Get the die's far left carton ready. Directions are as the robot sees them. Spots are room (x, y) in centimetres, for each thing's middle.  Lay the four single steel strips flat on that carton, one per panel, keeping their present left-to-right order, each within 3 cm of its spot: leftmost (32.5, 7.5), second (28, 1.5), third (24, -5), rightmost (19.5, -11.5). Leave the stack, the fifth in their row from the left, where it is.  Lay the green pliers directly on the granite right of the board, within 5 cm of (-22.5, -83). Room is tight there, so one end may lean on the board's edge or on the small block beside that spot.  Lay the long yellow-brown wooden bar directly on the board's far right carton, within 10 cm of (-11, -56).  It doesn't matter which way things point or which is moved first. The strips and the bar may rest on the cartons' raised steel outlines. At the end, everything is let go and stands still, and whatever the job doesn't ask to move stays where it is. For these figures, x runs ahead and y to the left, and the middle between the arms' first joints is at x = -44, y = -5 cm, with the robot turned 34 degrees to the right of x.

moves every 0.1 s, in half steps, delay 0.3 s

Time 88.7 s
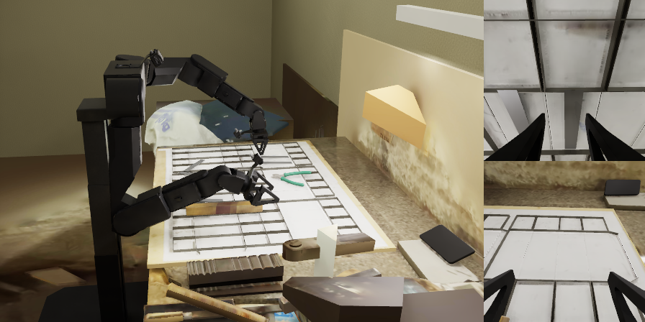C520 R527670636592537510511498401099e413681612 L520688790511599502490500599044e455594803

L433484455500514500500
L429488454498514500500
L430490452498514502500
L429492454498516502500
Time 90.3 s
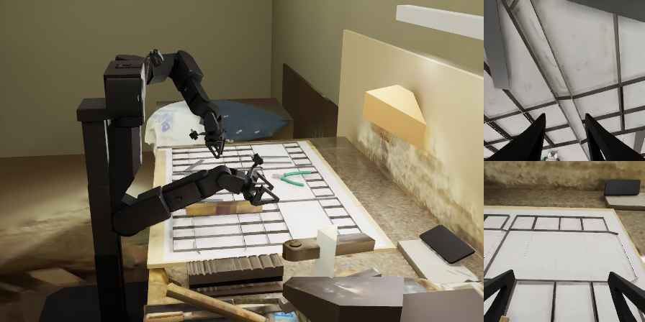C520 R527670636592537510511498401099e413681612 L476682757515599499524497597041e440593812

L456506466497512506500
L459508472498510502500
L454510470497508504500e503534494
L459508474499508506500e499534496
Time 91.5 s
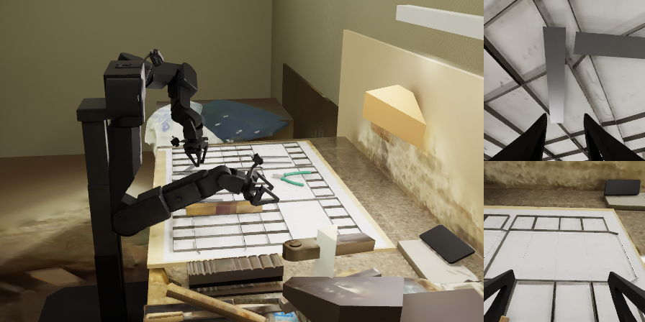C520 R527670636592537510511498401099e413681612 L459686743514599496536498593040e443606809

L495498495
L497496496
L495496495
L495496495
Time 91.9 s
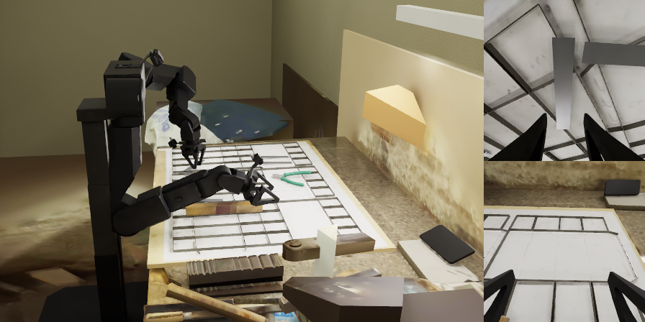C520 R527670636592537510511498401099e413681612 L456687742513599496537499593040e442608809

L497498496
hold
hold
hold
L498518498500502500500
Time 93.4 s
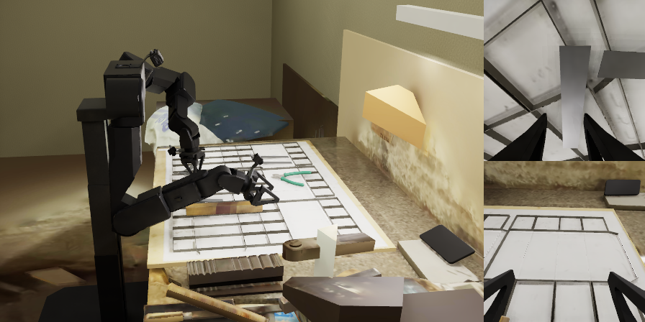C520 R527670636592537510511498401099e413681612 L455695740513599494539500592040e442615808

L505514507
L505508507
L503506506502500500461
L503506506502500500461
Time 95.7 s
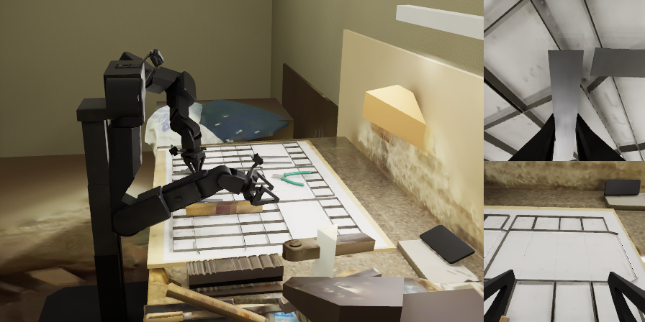C520 R527670636592537510511498401099e413681612 L457693742512599495539499592021e441613808

L562474563503484496490
L558480564502484500490
L561482569502484498490
L564486567502484498490
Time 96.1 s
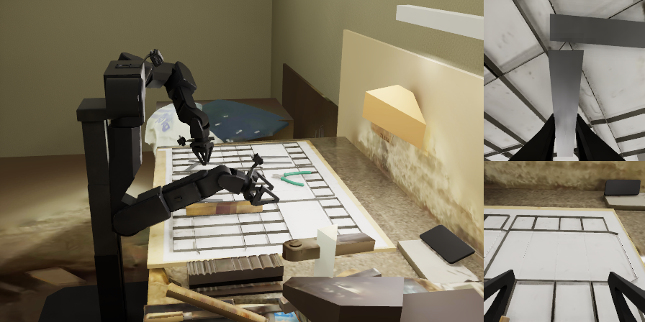C520 R527670636592537510511498401099e413681612 L466686749512599495535501594021e436604813

L559486568502482498490
L561488569502482498490
L559488568502482498490
L561490569502482498490
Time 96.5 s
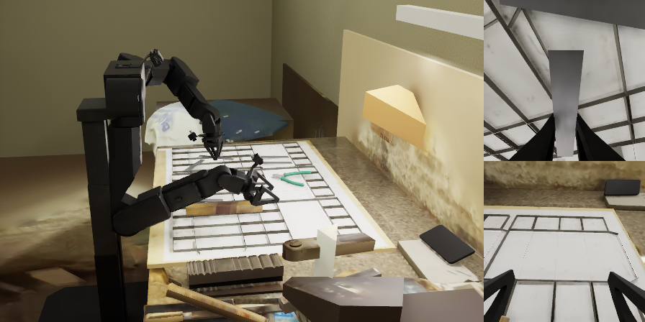C520 R527670636592537510511498401099e413681612 L476684759512599496528501596021e433599815

L558490566502484500490
L560492564502484498490
L561494561500484498490
L563494555500486500490
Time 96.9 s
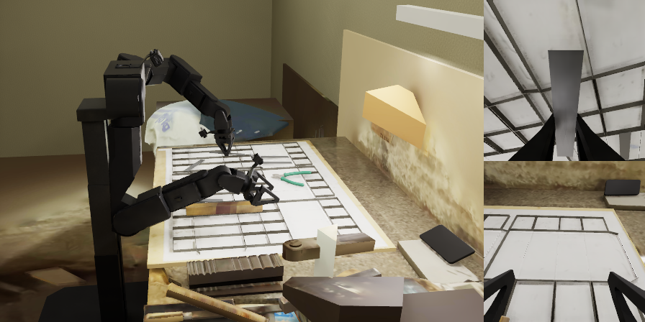C520 R527670636592537510511498401099e413681612 L487684770512599497520500598021e433597815

L563494555500486500490
L565494555500486498490e517508492
L563496557500486498490e519510490
L559504554500486498490
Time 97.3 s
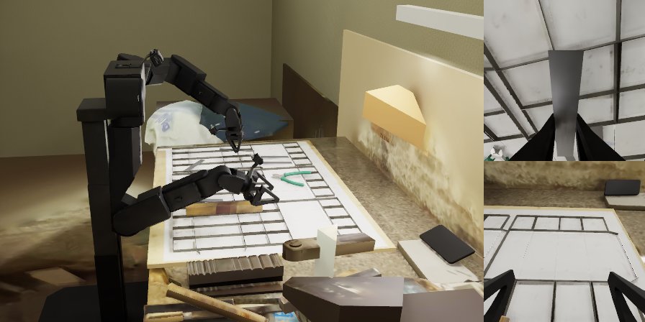C520 R527670636592537510511498401099e413681612 L497684781511599499511500599021e435596814

L555510558500484502490
L555508556498484502490
L559508558500484500490
L557510556500484500490
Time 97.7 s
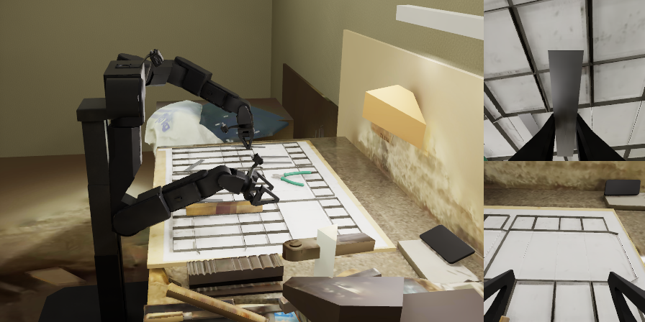C520 R527670636592537510511498401099e413681612 L509684792511599500504500600021e439598812

L555512556500486500490
L550514551500486500490
L540516548500486500490
L531514538498488500490
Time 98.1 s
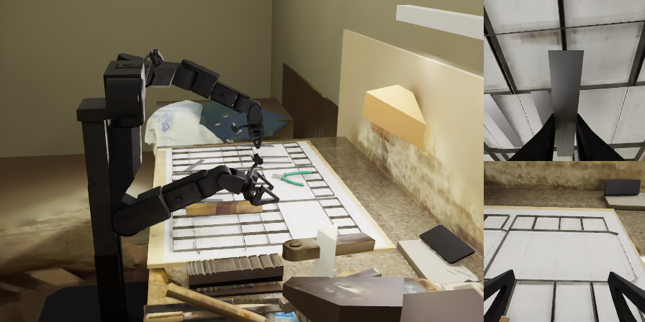C520 R527670636592537510511498401099e413681612 L520687801511599501496500600021e447600808

L517508522498492500490
L512508516
L513512512
L515514510
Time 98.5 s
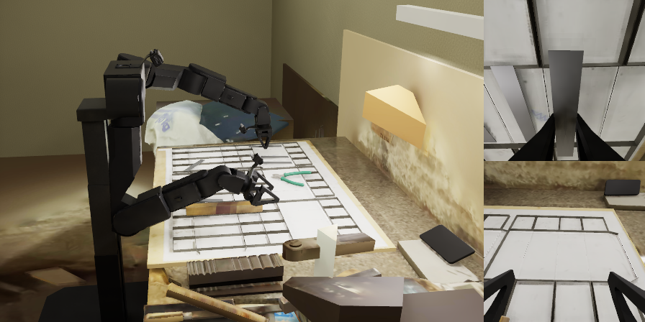C520 R527670636592537510511498401099e413681612 L527690809511599502490499600021e454603803

L513510508
L509506509
L507508507
L506512503
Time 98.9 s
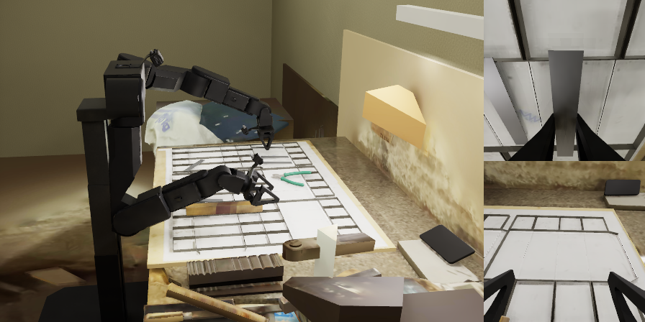C520 R527670636592537510511498401099e413681612 L529692812510599502490499600021e457605800

L506514499
L506510497
L504502497
L503498496
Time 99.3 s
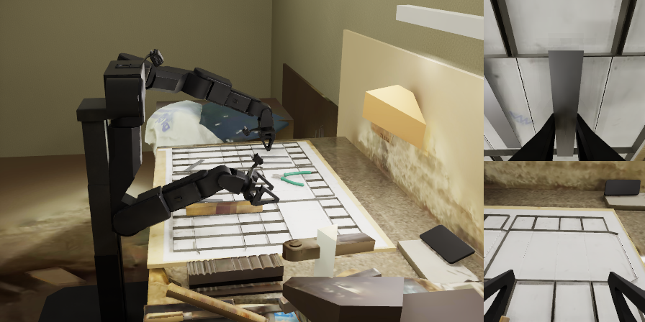C520 R527670636592537510511498401099e413681612 L530694813510599502490499599021e459607798

L503498496
L503498496
L503498496
hold
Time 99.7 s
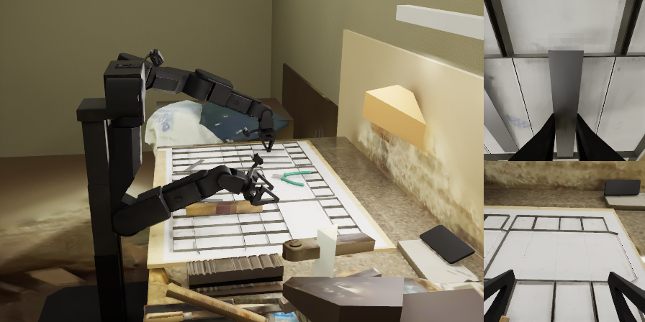C520 R527670636592537510511498401099e413681612 L531695813510600502489499599021e460608797

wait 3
L500498500500500500524
L500500500500500500524
L500500500500500500522
L500500500500500500505
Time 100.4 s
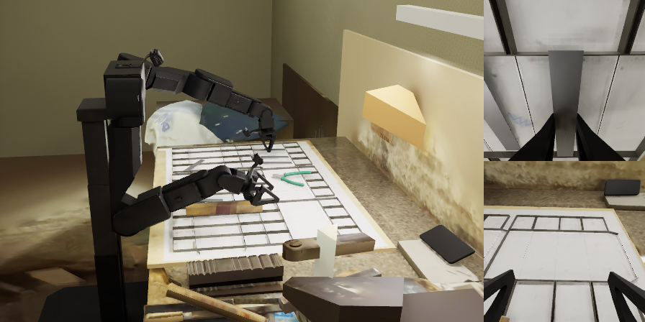C520 R527670636592537510511498401099e413681612 L531695813510599501489500599022e460608797

hold
hold
hold
L493478495
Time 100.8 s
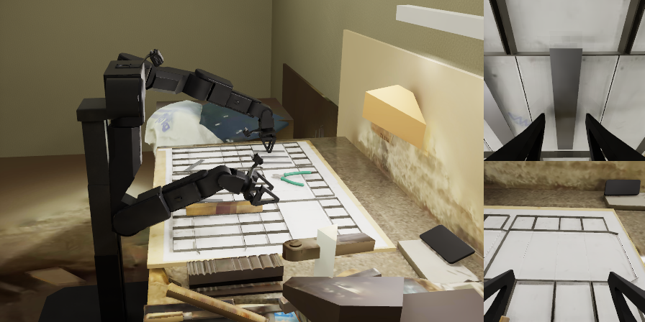C520 R527670636592537510511498401099e413681612 L531695813510599501489500599044e460607797

L483458490
L467446477498498500500
L455448476500492498500
L445464458498490498500
L443472446496488497500
L443476444496488497500
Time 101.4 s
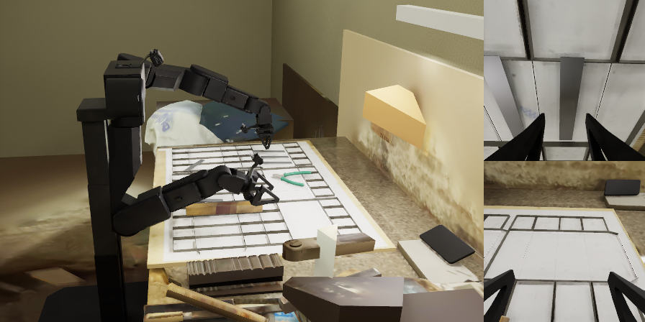C520 R527670636592537510511498401099e413681612 L527689811510599503484499599044e454603802

L440480448498488498500
L438484451498486498500
L434490449498486498500
L430494452498486500500
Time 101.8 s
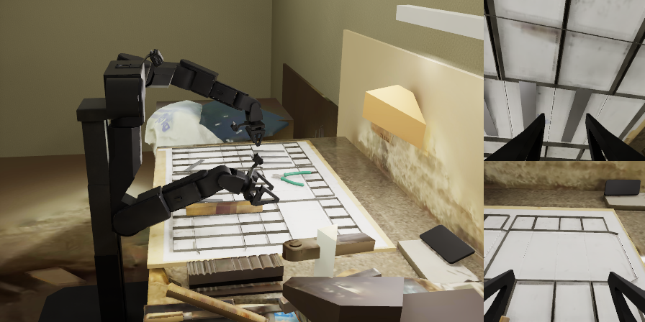C520 R527670636592537510511498401099e413681612 L516684804511599504470499596044e443599810

L432494451498486500500
L433496455500484498500
L434496453498486500500
L432496453498486500500
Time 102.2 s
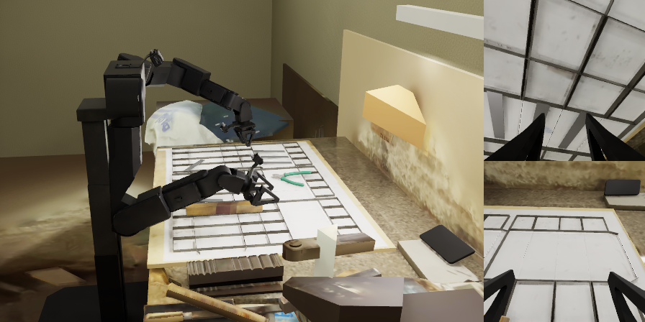C520 R527670636592537510511498401099e413681612 L504682796512599506457500590044e436599814

L435496457498484498500
L433498457498484498496
L435498459500484498500
L435496457500484498500
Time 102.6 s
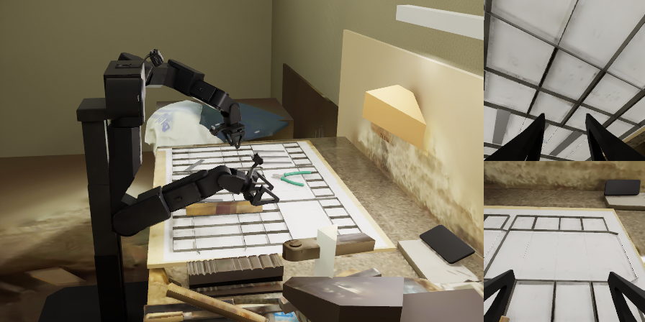C520 R527670636592537510511498401099e413681612 L492682788512599508444500583044e430601816

L437498455498482498500
L440500454498484498500
L444502450496484497500
L452500449499484494500
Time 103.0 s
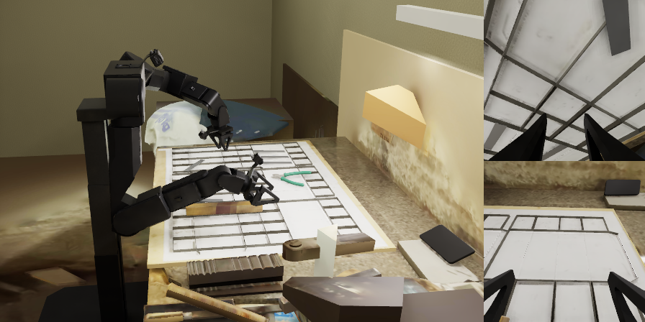C520 R527670636592537510511498401099e413681612 L479682782511599511432500573040e424608816

L460498479507480493500
L448508479504476499500
L448514481504478499500e495472507
L456510494506490503500e503462508
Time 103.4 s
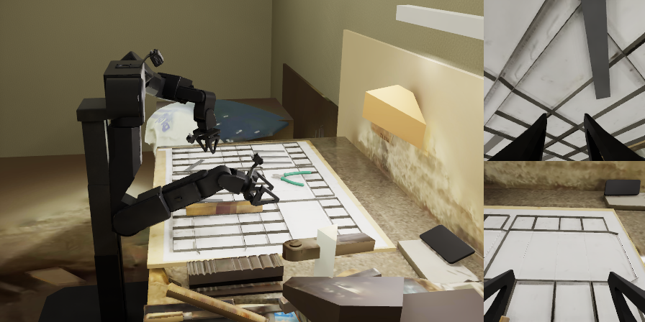C520 R527670636592537510511498401099e413681612 L466682771511599511424502565040e419614817

L460500497506494503500
L466502483502490500500
L460506483502494500500
L461506489502496502500
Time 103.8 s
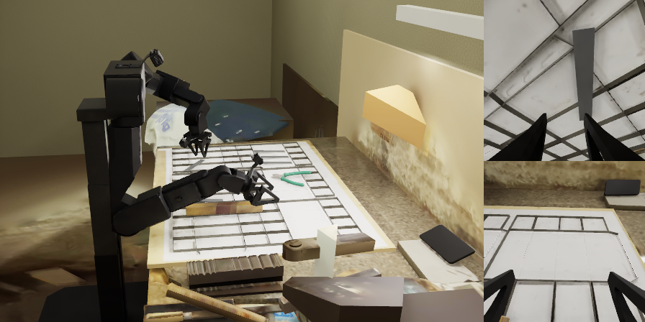C520 R527670636592537510511498401099e413681612 L458684766510599513415502553040e417612817

L465506489501496504500
L473506492502496502500
L474508495500496502500
L476506495
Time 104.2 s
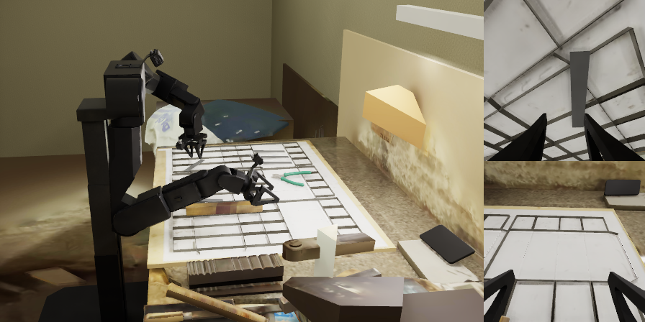C520 R527670636592537510511498401099e413681612 L454685763511598514412503548040e416612817

L478504497502498502500
L480506497
L478506497502498502500
L484504498e504490503
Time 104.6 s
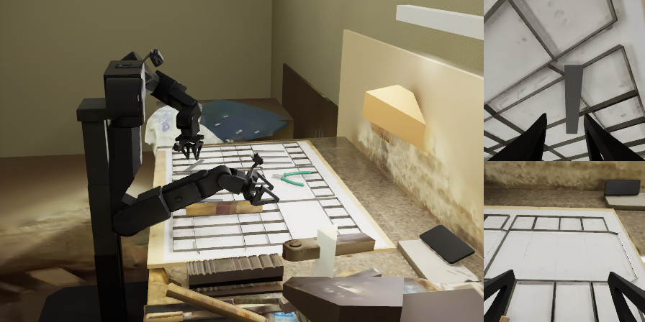C520 R527670636592537510511498401099e413681612 L451686761510598514411503545040e416613817

L488502500e506488503
L497496506
L499496508
L499496506
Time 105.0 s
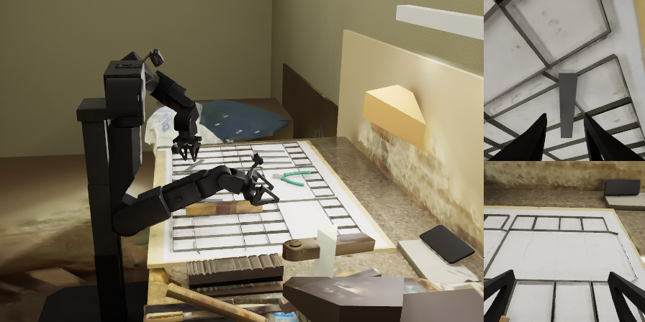C520 R527670636592537510511498401099e413681612 L448687760508599515410501543040e416613817

L497498506
L499498504
hold
hold
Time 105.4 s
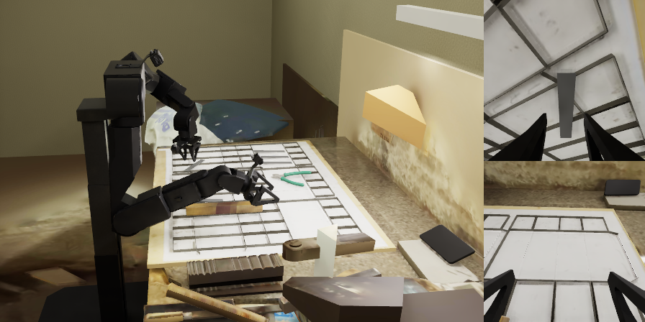C520 R527670636592537510511498401099e413681612 L448687760508599515410501543040e416613817

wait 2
L500518500
L502532502
L494538499
L496538499
L499534494
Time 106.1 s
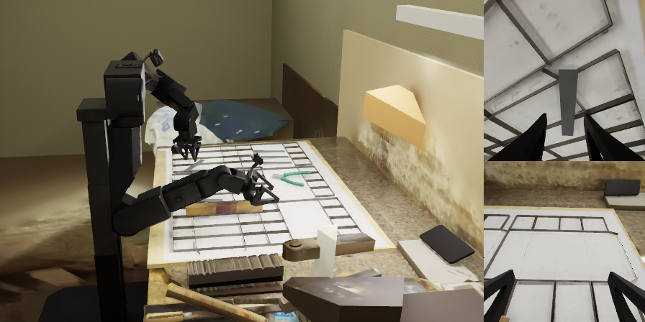C520 R527670636592537510511498401099e413681612 L449687761511598516410503544040e416612817

L497530492
L497526494
L497520494
L497520494
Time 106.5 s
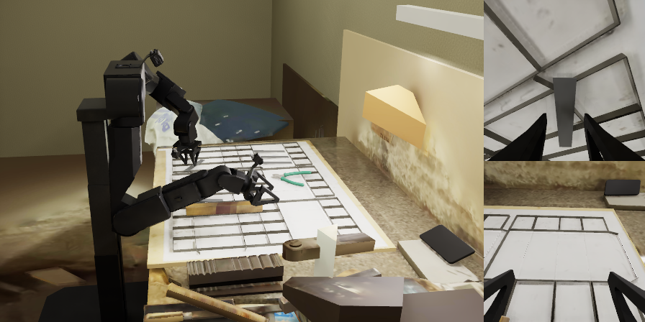C520 R527670636592537510511498401099e413681612 L448692762510598516410502544040e416615817

L499522492
L497526492
L499520492
L497514494
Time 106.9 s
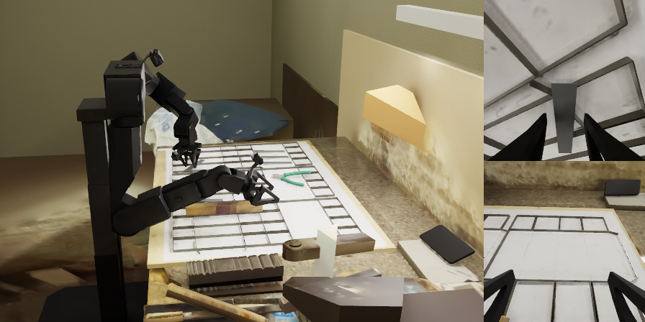C520 R527670636592537510511498401099e413681612 L448695762510598516410502544040e416616817

L497510492498500502460
L497510494498500502460
L497508494498498502476
L501508494498498502480
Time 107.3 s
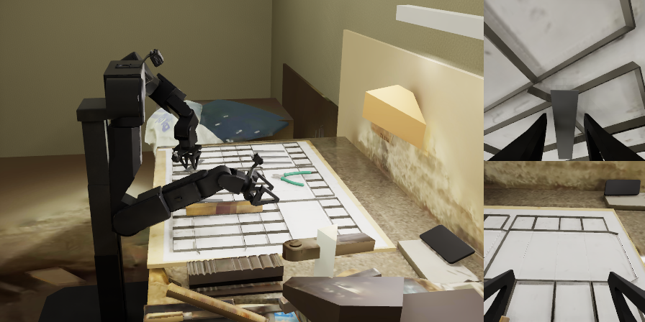C520 R527670636592537510511498401099e413681612 L448696762510598516410502544033e416617816

L501508494498498502480
L501508494498498502480
L501508494
L501508494
L501508494
L501508494
L501508494
L501508494
L501508494
L501508494
L501494494
L501482494
L514462504
L528446518500502498490
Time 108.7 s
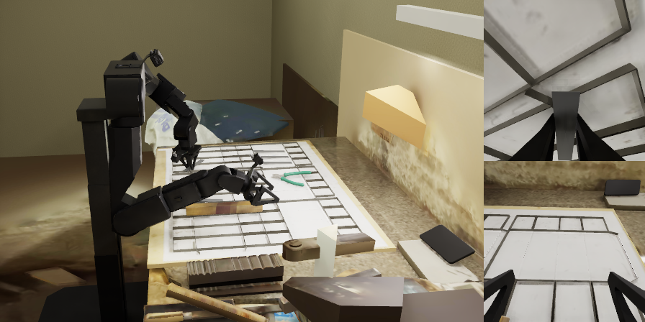C520 R527670636592537510511498401099e413681612 L448697762510598516410502544021e416616816

L547450539503508496490
L551464541498516498490
L560476550500516498490
L561480557502514498490
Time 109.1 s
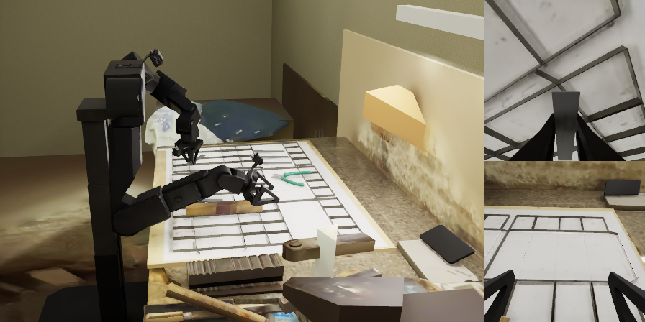C520 R527670636592537510511498401099e413681612 L450690764508599515411500546021e416613817

L563484557500514498490
L558486550498516500490
L556486550500516500490e518458502
L548490547500516502490e526444503
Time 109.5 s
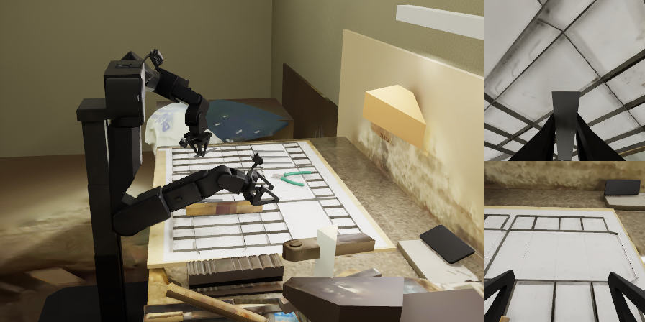C520 R527670636592537510511498401099e413681612 L460685773511599513420501560021e417608818

L543498556502518502490
L543502558501516504490
L543504558501516504490
L551504559504516503490
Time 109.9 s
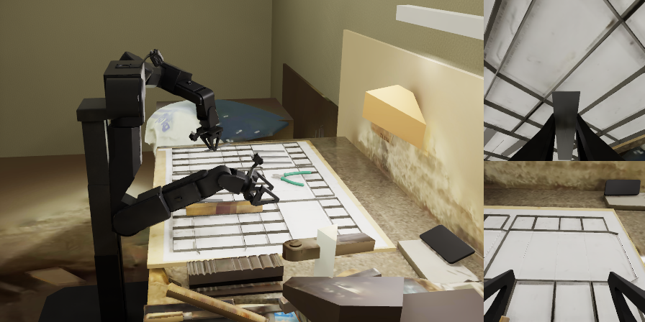C520 R527670636592537510511498401099e413681612 L472682782514599510430503571021e420601819

L546504563503514504490
L550506563502514502490
L554506564502516500490
L556508564504516501490
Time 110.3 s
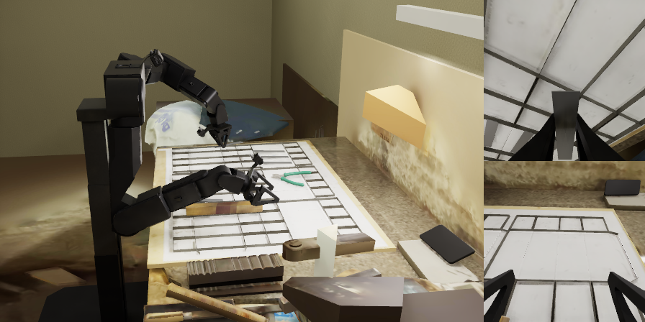C520 R527670636592537510511498401099e413681612 L481682791514599507442502581021e423594818

L557510558504516503490
L561510555502516502490
L561510557502516500490
L562510563504514499490
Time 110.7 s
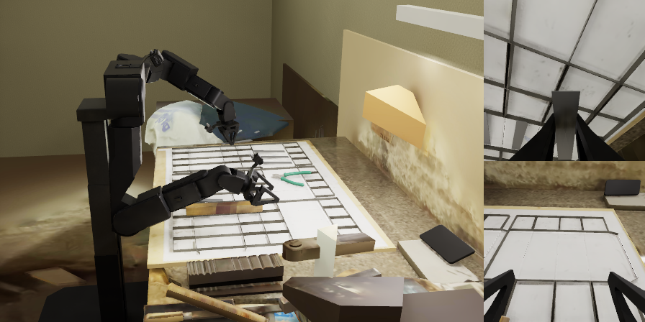C520 R527670636592537510511498401099e413681612 L490683802514599505455502589021e425592818

L561512561504516501490
L561514559504516501490
L563516559504514501490
L559518560504514501490
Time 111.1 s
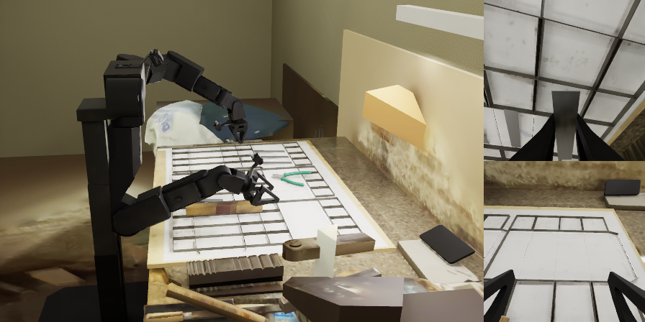C520 R527670636592537510511498401099e413681612 L501684811514599502469502595021e431593816

L537514543504506501490
L527520540504504503490
L526526532501510504490
L534526535504506503490
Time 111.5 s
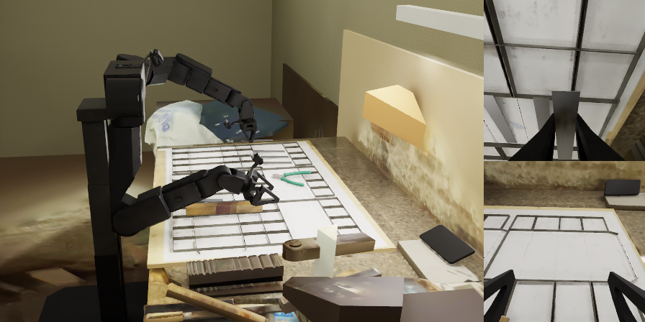C520 R527670636592537510511498401099e413681612 L512686820515599501483502598021e440595812

L523518521
L513518520
L512522516
L517524508
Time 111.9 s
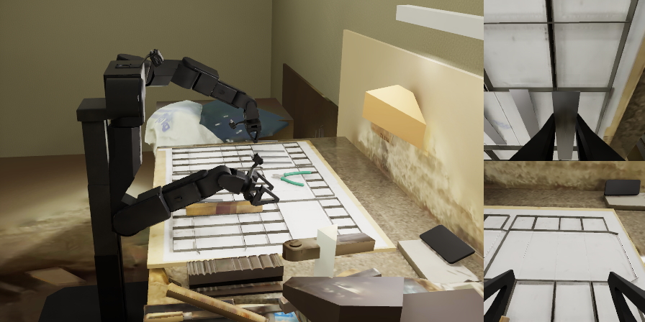C520 R527670636592537510511498401099e413681612 L517688826515599500489501599021e447598808

L518520502
L514516502
L510518503
L510520499
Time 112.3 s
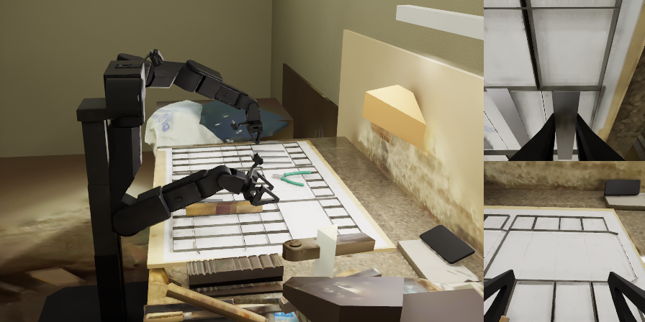C520 R527670636592537510511498401099e413681612 L519691829514599502489500599021e451601805

L511522495
L509518491
L509512491
L507508491
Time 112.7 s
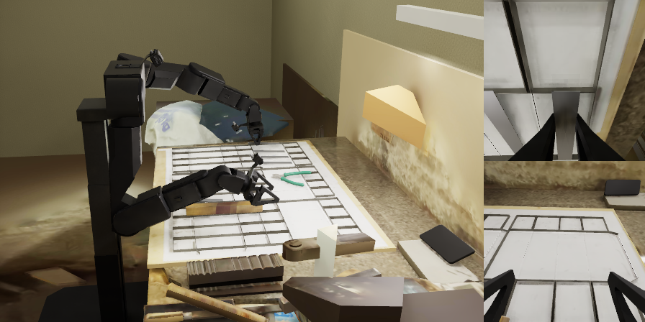C520 R527670636592537510511498401099e413681612 L519693831513599503489499599021e453603803

L510506489
L510508487
L510508487
L508506489
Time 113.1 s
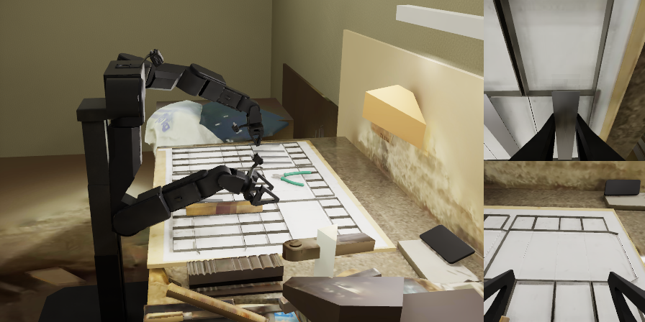C520 R527670636592537510511498401099e413681612 L519694832513599503489498599021e454604802

L503502494
hold
hold
hold
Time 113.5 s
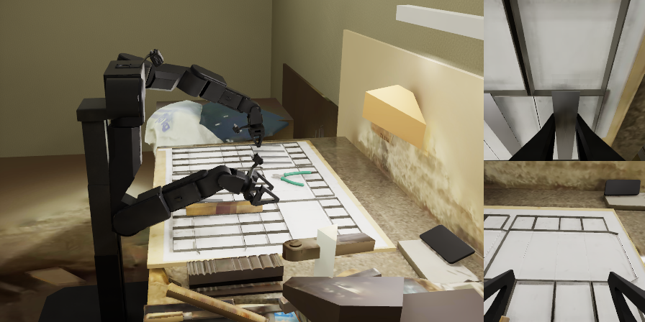C520 R527670636592537510511498401099e413681612 L520695830513599502489499599021e455605802

hold
R476504511499500510488 L500500500500500500524
R452508524497502522488 L500500500500500500524
R437500536499502522483 L498480500500500500521
R433502546503500523489 L496462497
R434504540501500522483 L491442493
R437502536499500522489 L482432498
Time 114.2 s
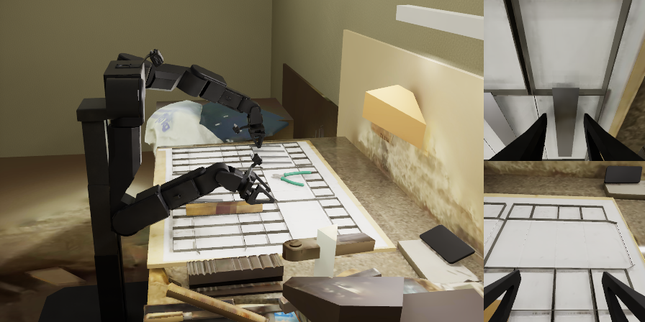C520 R522671637588547507510497401084e411681614 L520695830513599502489500599041e454604802

R434506538499500522483 L472440484
R434506538501502522489e480500515 L469446476
R434508540501502524495e482500514 L464454467500506502500
R438506538499498522500 L462460471
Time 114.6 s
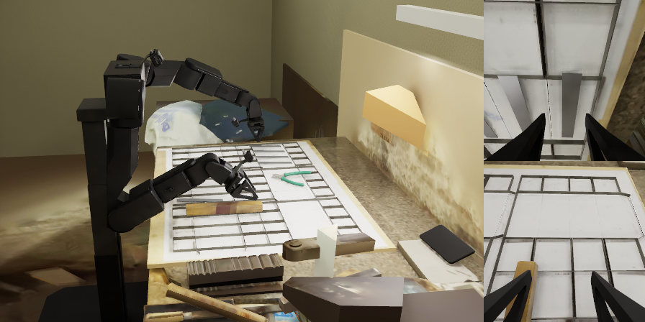C520 R510673644578562505509497400060e407682620 L519685828514599501487501599043e448598807

R460502525502500512500 L472476482
R465506522503500510500 L485490494
R463508517500500514500e490500503 L494496503
R461508521500500514500e490498503 L495496509
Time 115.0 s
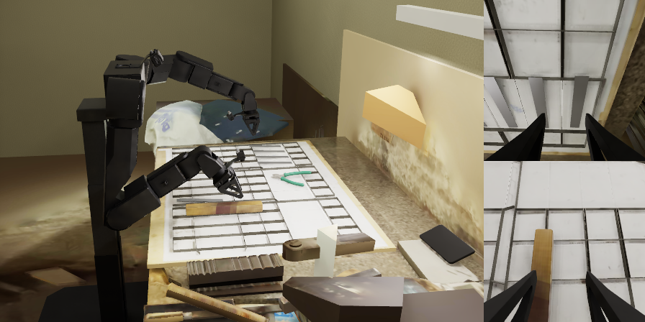C520 R499675650567574504508498400052e405682623 L513677822514599500487502599043e440591812

R471504518499498508500 L495496509
R474508511501500508500 L495498507
R476510511501502508500 L495498507
R480508512 L495498505
